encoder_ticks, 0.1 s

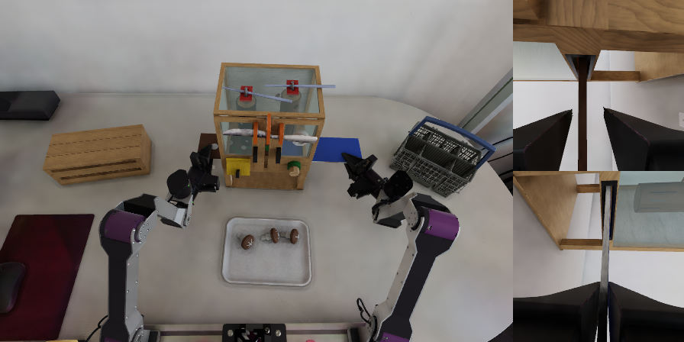R joints -15 133 56 79 -51 -88, 506 -294 120, 82 57 1, 0 0 100, 6. L joints -14 132 56 75 7 89, 531 139 116, 94 -33 -1, -1 1 -100, 37. Camera 5 1 848, 52 -1 -85, -1 -100 1
1875,3565,2685,2950,1467,1049,6,1894,3554,2683,2904,2122,3060,37

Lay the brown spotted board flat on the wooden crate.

1876,3562,2682,2952,1464,1046,0,1894,3554,2683,2904,2122,3060,38
